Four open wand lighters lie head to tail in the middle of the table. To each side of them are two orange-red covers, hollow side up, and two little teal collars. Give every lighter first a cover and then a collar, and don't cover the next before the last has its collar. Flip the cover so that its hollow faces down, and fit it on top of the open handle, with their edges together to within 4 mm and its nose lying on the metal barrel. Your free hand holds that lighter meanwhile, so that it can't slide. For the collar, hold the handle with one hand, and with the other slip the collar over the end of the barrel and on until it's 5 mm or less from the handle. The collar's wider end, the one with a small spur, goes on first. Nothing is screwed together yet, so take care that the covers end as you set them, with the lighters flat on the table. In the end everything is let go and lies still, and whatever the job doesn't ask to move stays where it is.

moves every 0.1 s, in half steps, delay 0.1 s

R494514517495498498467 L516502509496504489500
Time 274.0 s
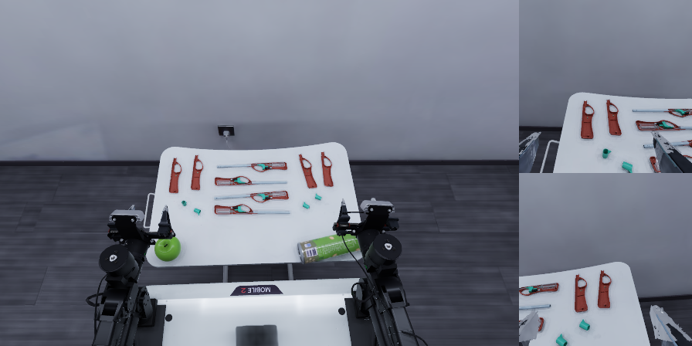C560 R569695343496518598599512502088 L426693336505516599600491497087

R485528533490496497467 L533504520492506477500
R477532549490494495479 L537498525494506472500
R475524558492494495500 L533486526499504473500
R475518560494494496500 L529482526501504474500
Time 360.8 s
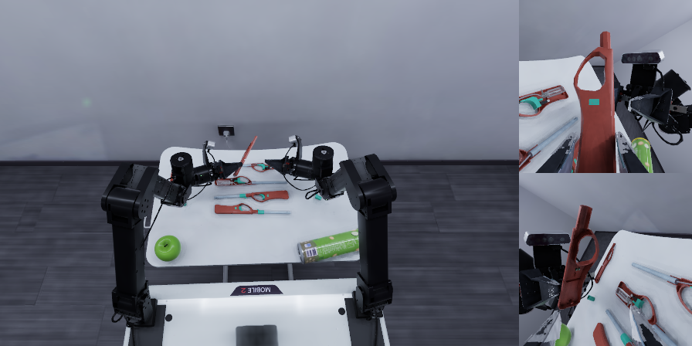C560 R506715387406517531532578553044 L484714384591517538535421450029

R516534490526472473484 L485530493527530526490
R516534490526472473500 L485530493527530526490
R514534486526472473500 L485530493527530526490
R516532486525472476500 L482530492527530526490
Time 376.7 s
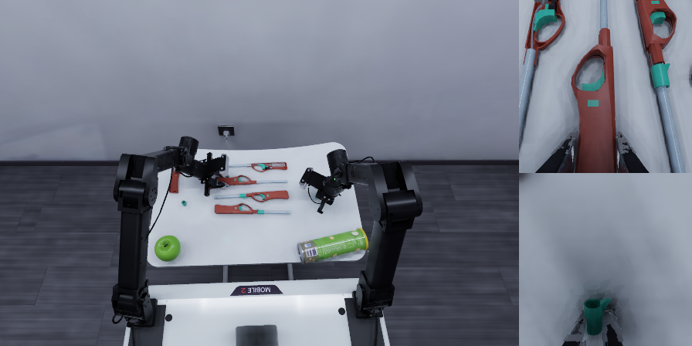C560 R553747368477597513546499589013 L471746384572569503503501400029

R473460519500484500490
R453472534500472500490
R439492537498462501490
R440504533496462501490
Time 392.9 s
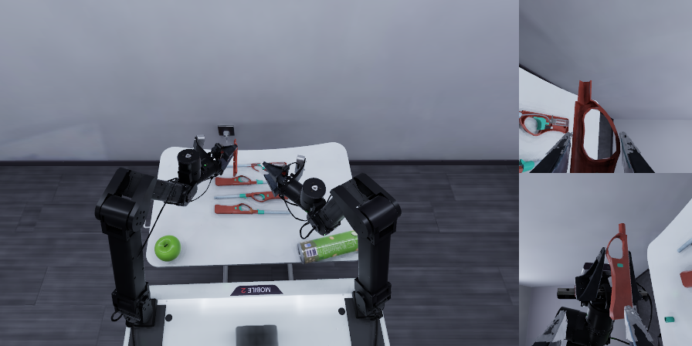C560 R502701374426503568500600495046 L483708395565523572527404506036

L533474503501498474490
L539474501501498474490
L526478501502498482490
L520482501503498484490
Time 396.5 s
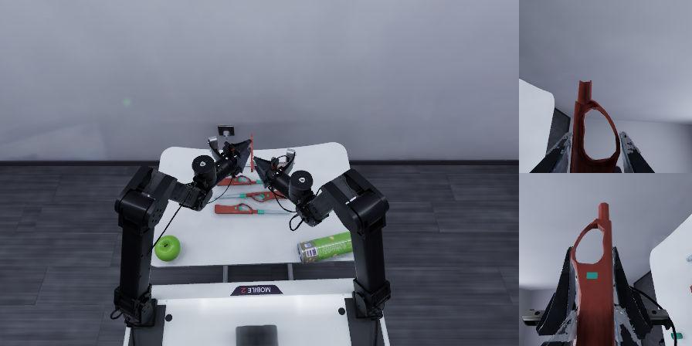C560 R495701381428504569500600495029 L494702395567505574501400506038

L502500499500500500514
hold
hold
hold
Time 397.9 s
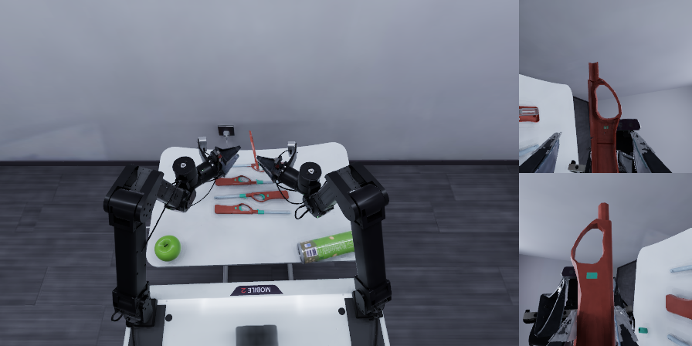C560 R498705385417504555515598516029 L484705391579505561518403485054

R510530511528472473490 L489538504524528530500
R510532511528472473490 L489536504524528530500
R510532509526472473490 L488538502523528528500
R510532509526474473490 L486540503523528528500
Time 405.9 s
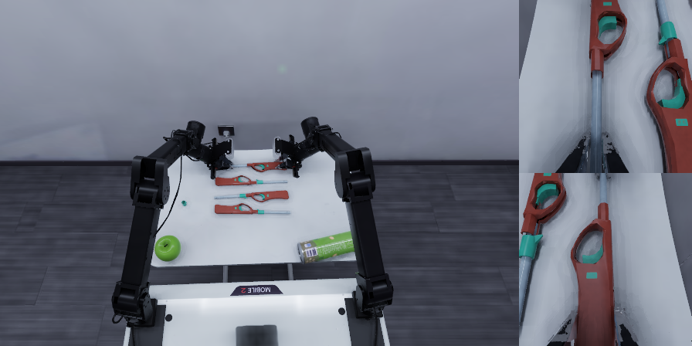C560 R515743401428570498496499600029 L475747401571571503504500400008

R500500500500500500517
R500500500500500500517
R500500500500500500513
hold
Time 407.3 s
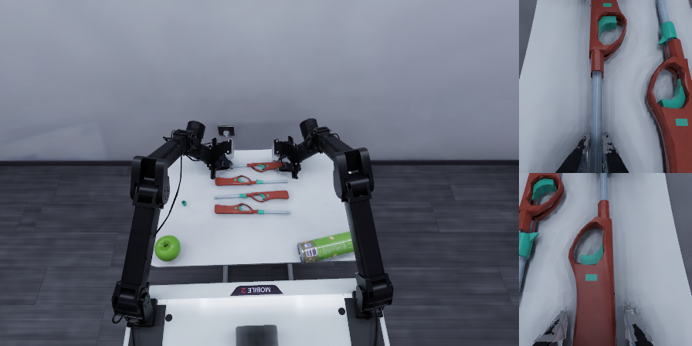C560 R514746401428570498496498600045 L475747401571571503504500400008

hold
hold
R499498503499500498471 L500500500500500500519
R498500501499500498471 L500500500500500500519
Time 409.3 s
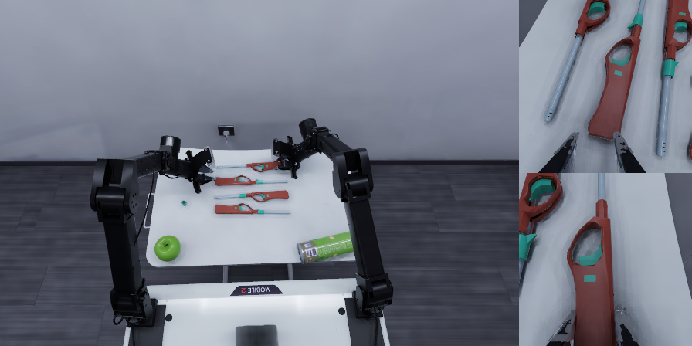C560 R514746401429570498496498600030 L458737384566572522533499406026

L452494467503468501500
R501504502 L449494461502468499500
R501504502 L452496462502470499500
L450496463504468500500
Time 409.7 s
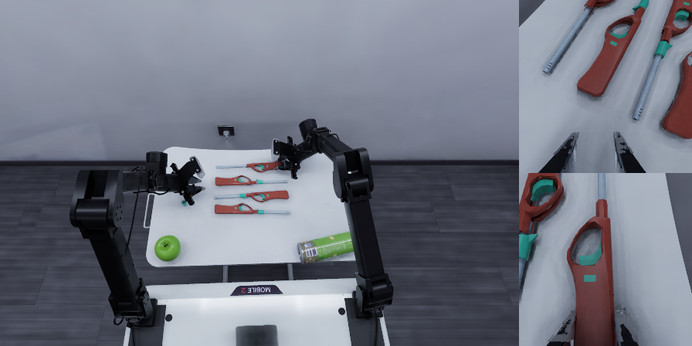C560 R514746401428570498496498600030 L450736374560572534551499414026

L449496459504466500500
L450496463503470501500
L453496466503472501500
L459498468502472499500
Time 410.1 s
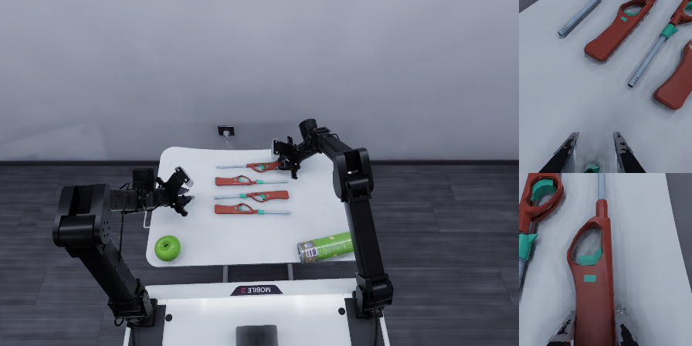C560 R514746401428570498496498600030 L441735365552572546566500425026

L462500471502474499500
L467500480502480499500
L477500489503488501500
L483506494503488501500
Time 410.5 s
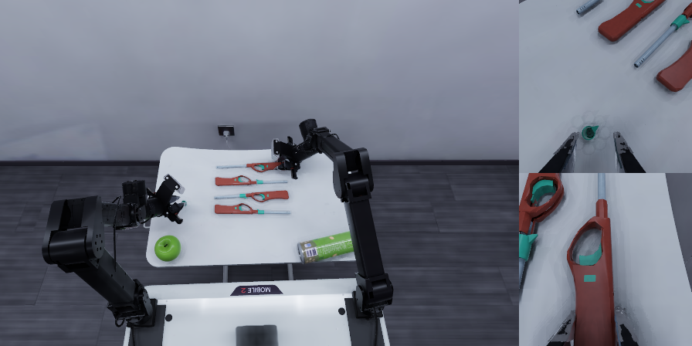C560 R514746401428569498496498600030 L435734359545572553576500435026

L485512495502486499500
L485514495502484499500
L487512499502486499500
L485512499502488499500
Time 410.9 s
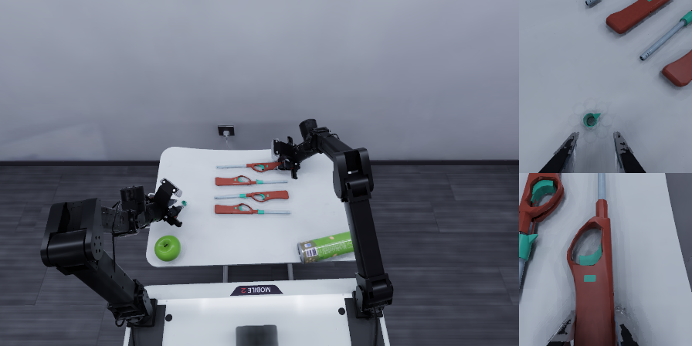C560 R514746401428569498496498600030 L433736357542571556580500440026

L486514497502488499500
L485514495500488500500
L489510498500490500500
L492506503503494501500
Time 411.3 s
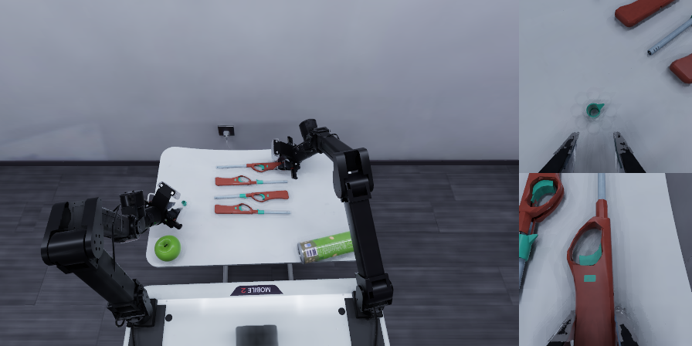C560 R514746401428569498496498600030 L432738356539571559583500445026

L495504504
L497504503
L497504503
L496504501
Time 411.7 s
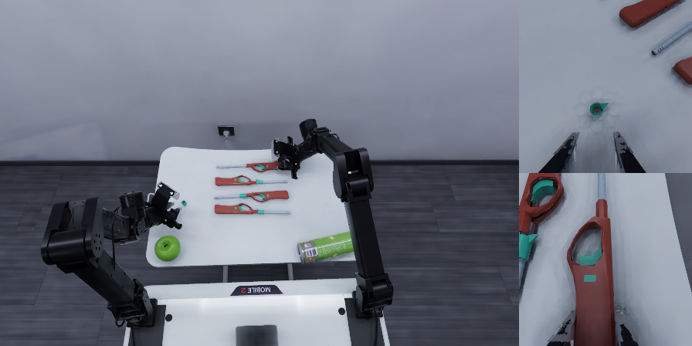C560 R514746401428569498496498600030 L431738356538571560584501446026

hold
hold
hold
L507516512
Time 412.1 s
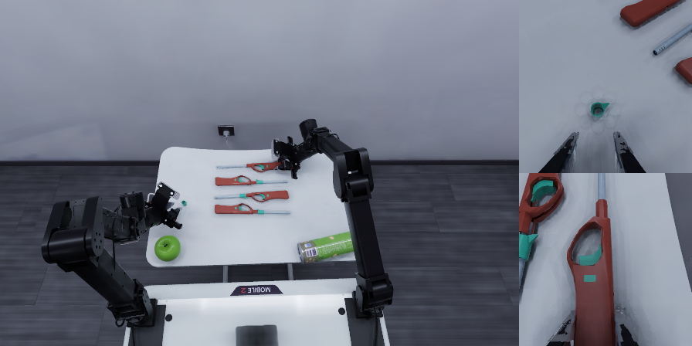C560 R514746401428569498496498600030 L431738356537571560584501446026

L515532524
L517534530
L515526531
L512518526
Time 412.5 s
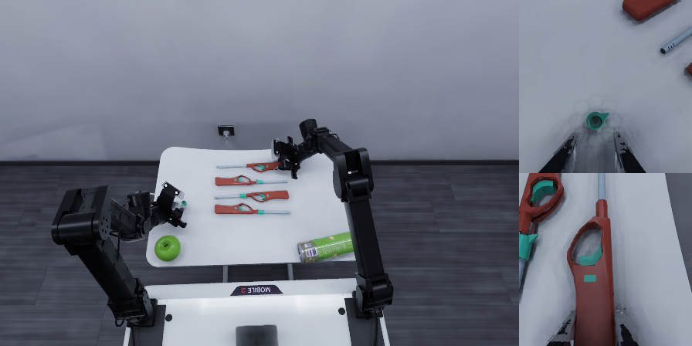C560 R514746401428569498496498600030 L433744359537571559584501446026

L511512519
L506504511
L504500505
hold
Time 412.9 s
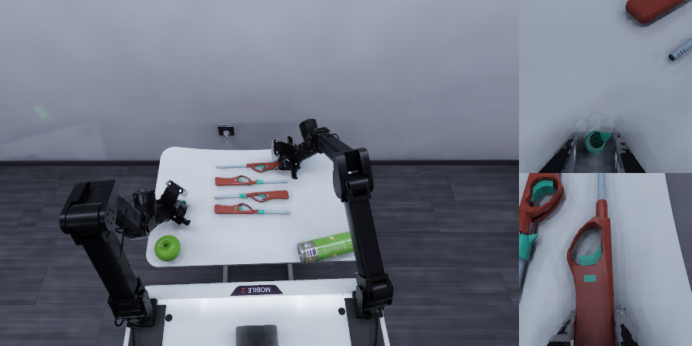C560 R514746401428569498496498600030 L435747362537571560585501447026

hold
L501500502500500500479
L501500502500500500479
L501500502500500500490
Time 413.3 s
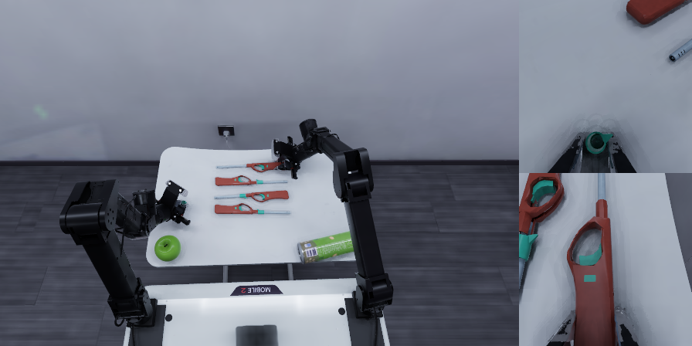C560 R514746401428569498496498600030 L435747362537571560585501447015

L502500499500500500493
L500500500500500500493
L500500500500500500493
L500486500497504503490
L499470498493508509490
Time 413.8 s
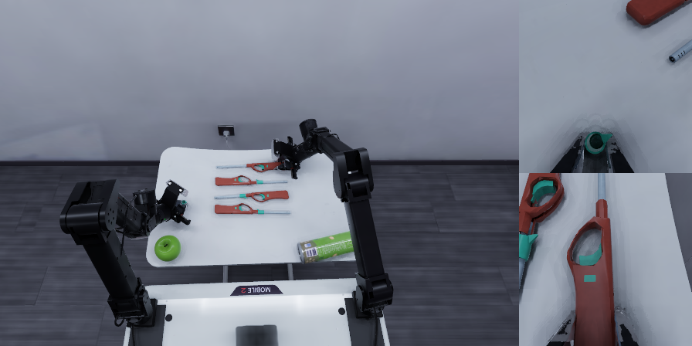C560 R514746401428569498496498600030 L435746362537571560585501447014

L499474498488516519490
L500492494483524528490
L500506487478526532490
L499506485478528534490
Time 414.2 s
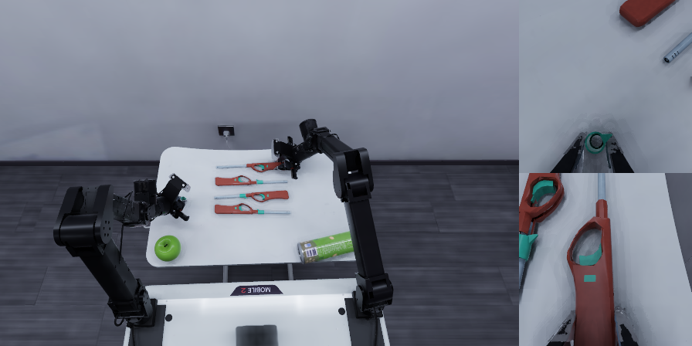C560 R514746401428569498496498600030 L435742363532581549577508437014

L498504488480528533490
L496504489480528533490
L496504489480526533490
L497506486478526532490
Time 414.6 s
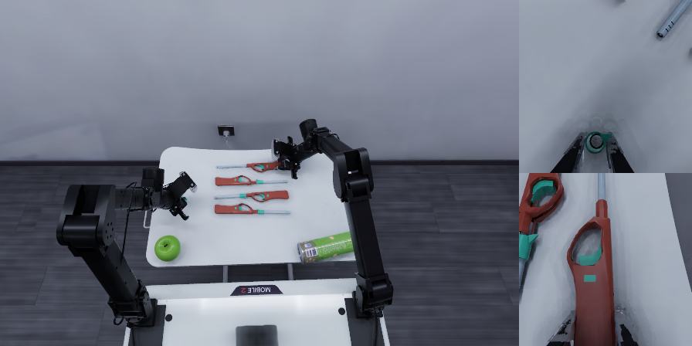C560 R514746401428569498496498600030 L435742363524590537565514425014

L497506486478526532490
L495504487478526534490
L495504487478528534490
L493502488478528534490
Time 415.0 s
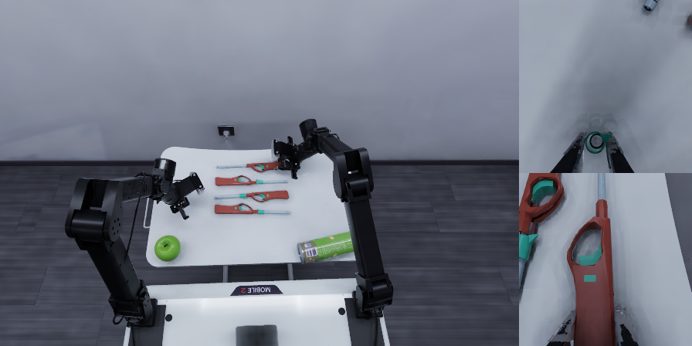C560 R514746401428569498496498600030 L435743363510597524549516414014

L493502488478526532490
L493500488478526532490
L493500486478526534490
L491500486478526534490
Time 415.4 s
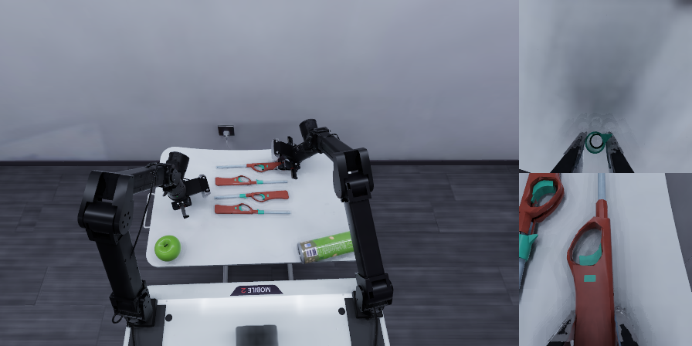C560 R514746401428569498496498600030 L434743363494599512532513406014

L491500488478526534490
L490498489478526534490
L491502488479524531490
L491506488481522528490
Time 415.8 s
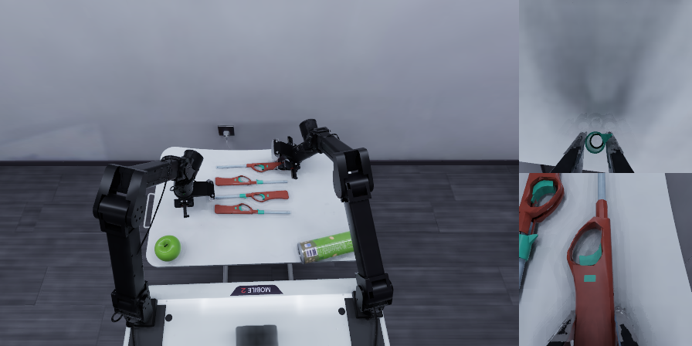C560 R514746401428569498496498600030 L434744362476597503514507401014

L492510490485514518490
L493510492491508512490
L491510493496504506490
L494504496
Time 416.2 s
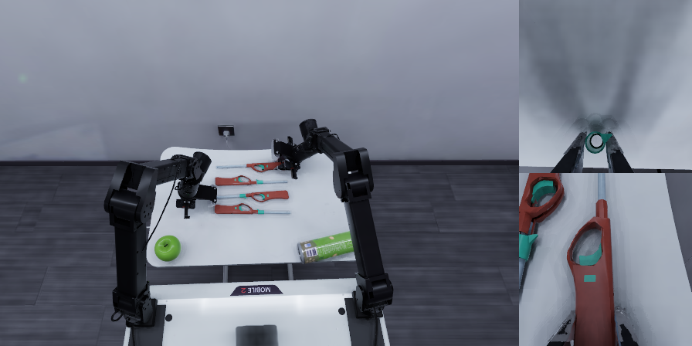C560 R514746401428569498496498600030 L434746362467594500506502400014

L493504494
L493504494
L495504493
L495504493
L495504493
L495504493
L494504496
L496504495496500501514
L495504493496500501514
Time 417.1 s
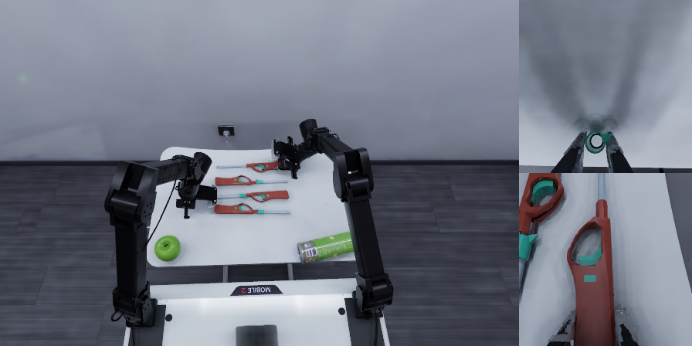C560 R514746401428569498496498600030 L433746362466594500505502400016

L495502493496500501511
L497496499
L499496498
L500496500
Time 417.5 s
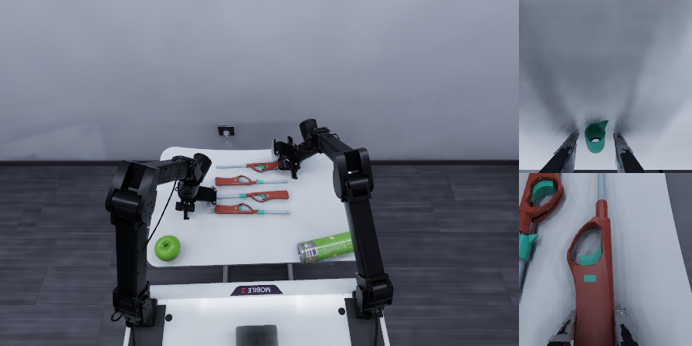C560 R514746401428569498496498600030 L433747361466594499506501400026

hold
L498480501500500496500
L498464501502500489500
L500468500503500473500
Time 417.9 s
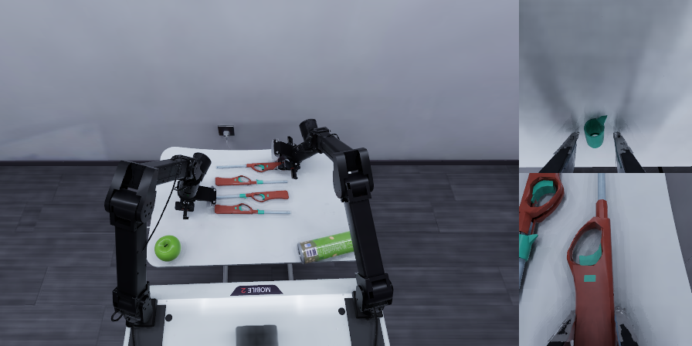C560 R514746401428569498496498600030 L433745361467594499505501400026

L499484498501500461500
L499496498501502455500
L503496503504502454500
L508494504504504454500
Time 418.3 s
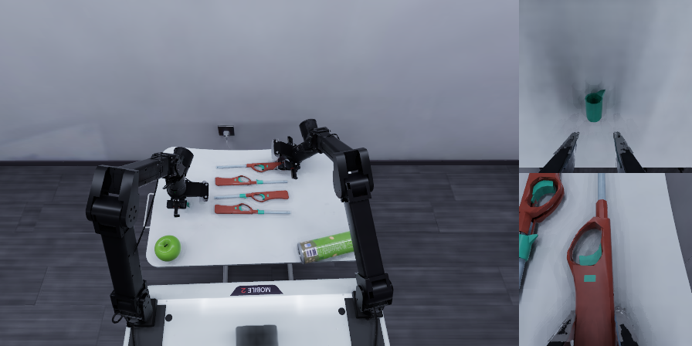C560 R514746401428569498496498600030 L431741360488599499507500400026

L508494504504504452500
L506494504504504454500
L507494502504502454500
L510494503504502471500
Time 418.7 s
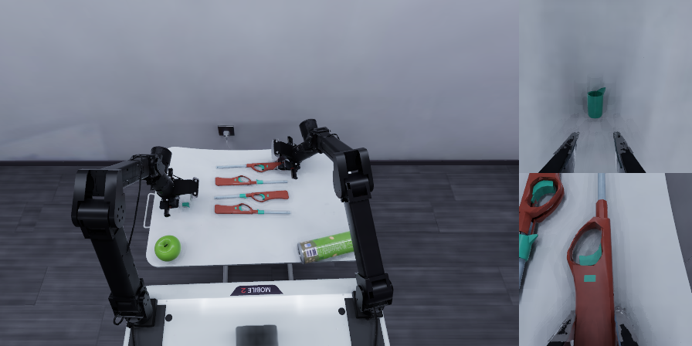C560 R514746401428569498496498600030 L430741360516599500507499400026

L511496502503502484500
L511498502504502492500
L510498503
L508496504
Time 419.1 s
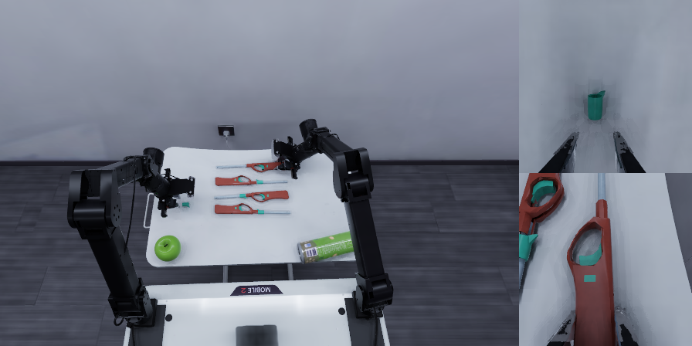C560 R514746401428569498496498600030 L431741360524597501506499400026

L506496504
L505498502
hold
hold
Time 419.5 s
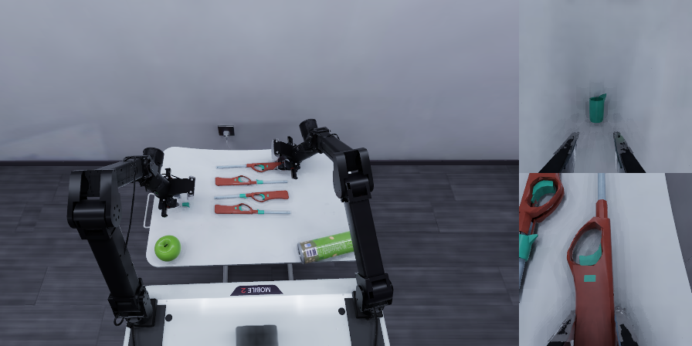C560 R514746401428569498496498600030 L431740361526597502506500400026

hold
hold
L506508500500502500500
L511516502
L511516502
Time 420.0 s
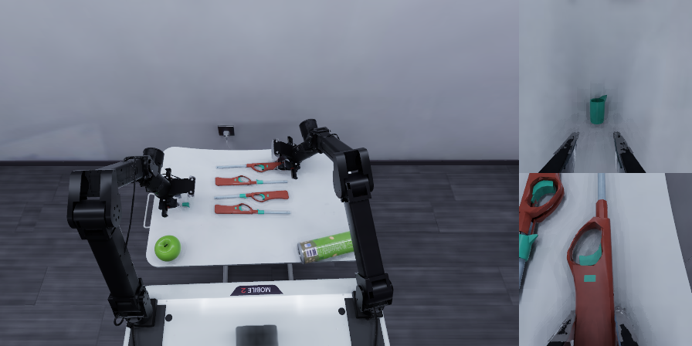C560 R514746401428569498496498600030 L432741361526597503506501400026

L510520498
L508520497
L508520499
L506520500
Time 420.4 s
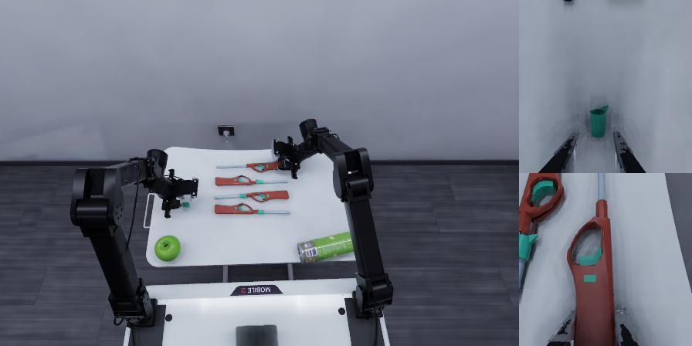C560 R514746401428569498496498600030 L433743361526597503505502400026

L506520500
L508520497498500501500
L506516498
L504510499
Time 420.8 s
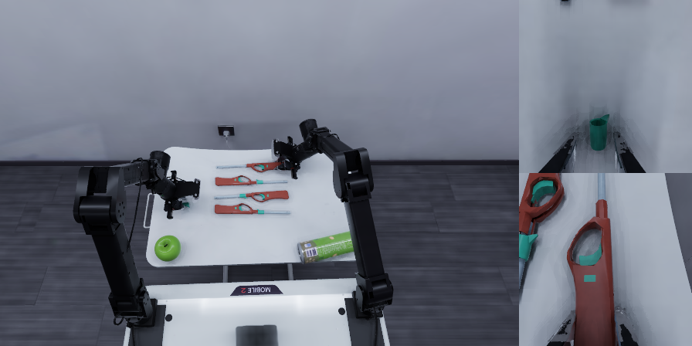C560 R514746401428569498496498600030 L435746361526597503504502400026

L501508497
L501506497
L501506497
L501506497
L499504498
hold
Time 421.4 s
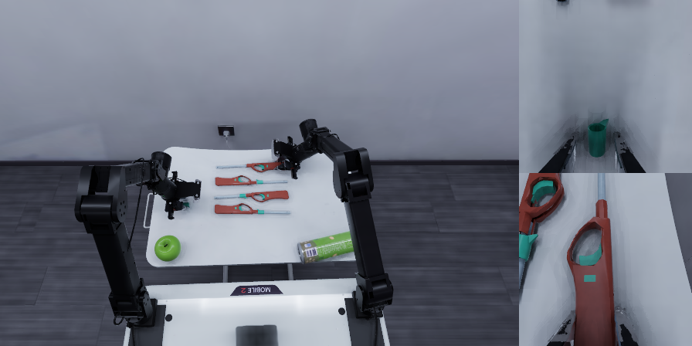C560 R514746401428569498496498600030 L435747361526597502504501400026

hold
hold
L498500501499500503479
L498500501501500502479
L500500500500500500490
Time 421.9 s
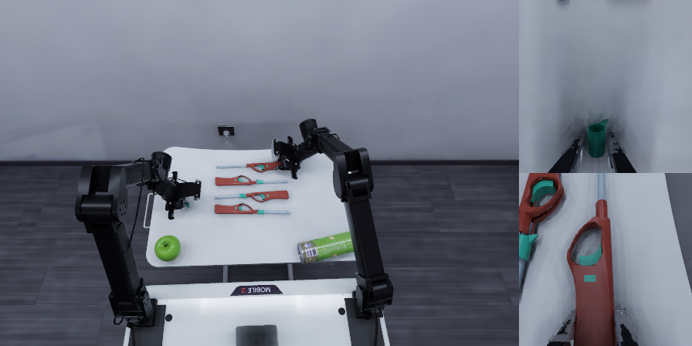C560 R514746401428569498496498600030 L435747361526597502505501400015

L500500500500500500493
L499500498500500500493
L499500498500500500493
L501478502
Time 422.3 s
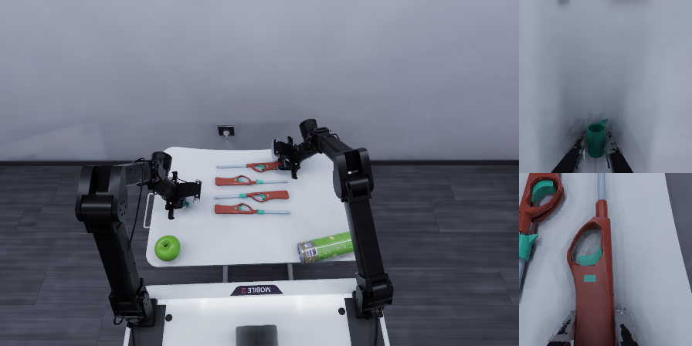C560 R514746401428569498496498600030 L435747361525597502505501400013

L504456505
L517458534
L530474557
L532492558
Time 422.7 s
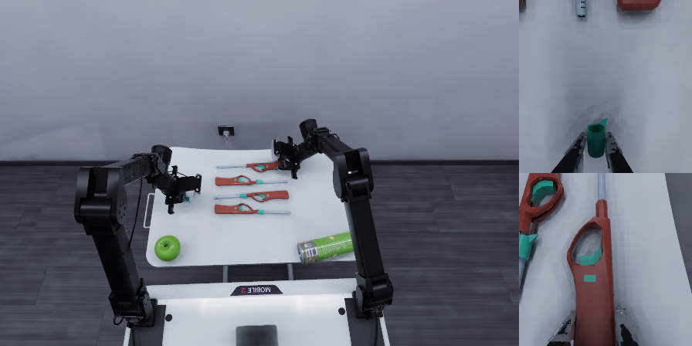C560 R514746401428569498496498600030 L438741368526597503504502400013

L533500554
L533502560
L534504564
L534504564
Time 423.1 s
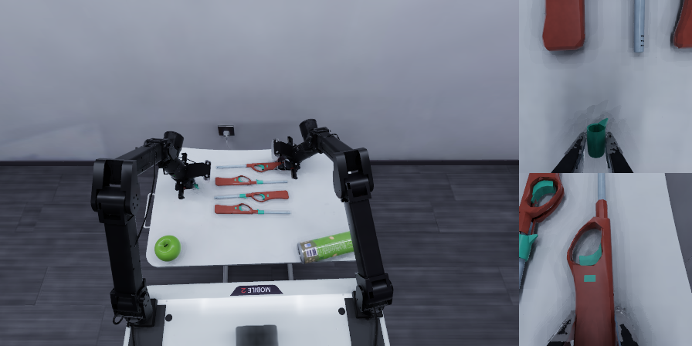C560 R514746401428569498496498600030 L444741380526597502504501400013

L534504562
L531502555
L521502535
L516506526
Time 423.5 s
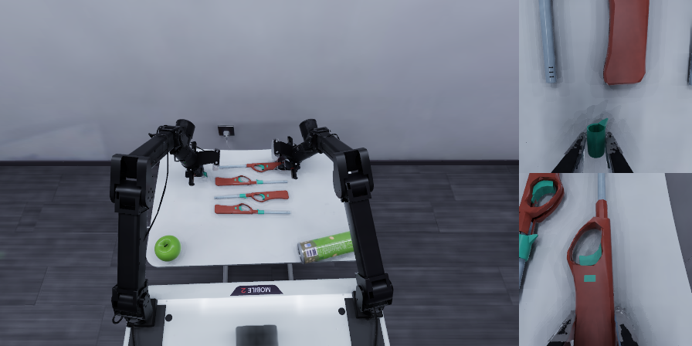C560 R514746401428569498496498600030 L449742390526597502504501400013

L516512526
L516512526
L515510518500498500490
L510506516
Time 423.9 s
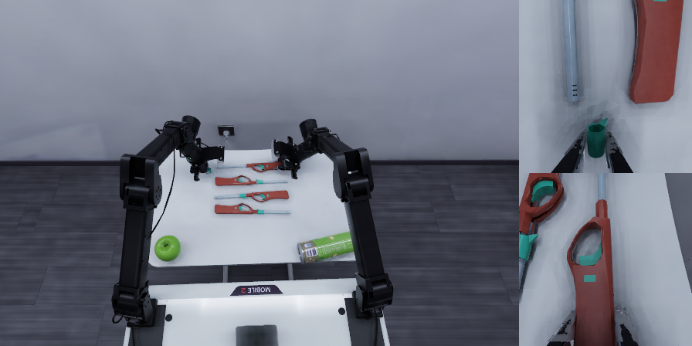C560 R514746401428569498496498600030 L452744395525597502505501400013

L510504516
L507504514
L509504512
L509506512
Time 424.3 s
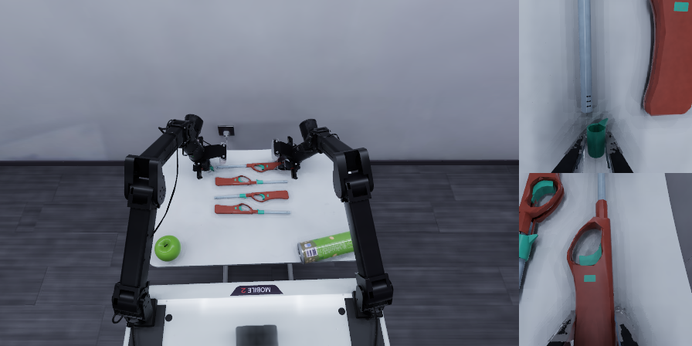C560 R514746401428569498496498600030 L454746397526597502505501400013

L508504510
L504502505
hold
hold
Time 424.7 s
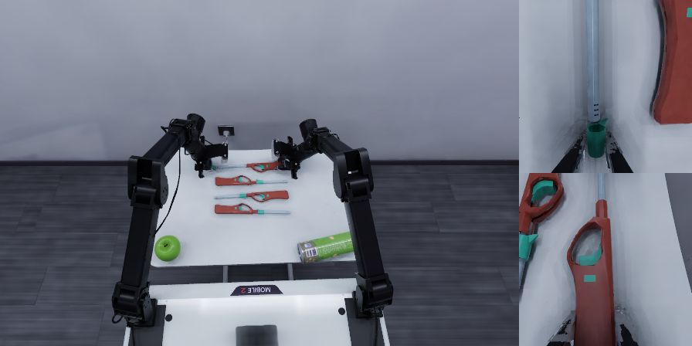C560 R514746401428569498496498600030 L455747399526597502505501400013

hold
hold
hold
hold
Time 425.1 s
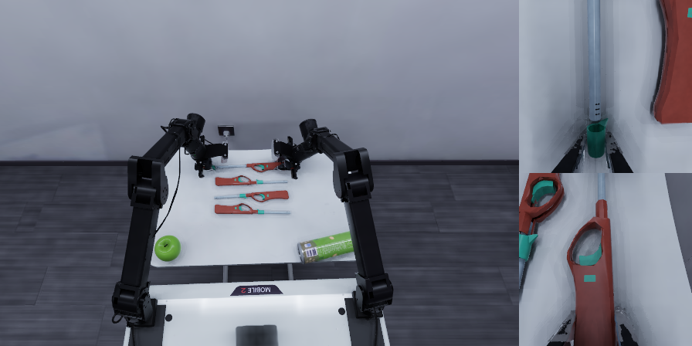C560 R514746401428569498496498600030 L455746399525597502505501400013

hold
L503500501
L504502500
L508502499
L508502499
L511500500
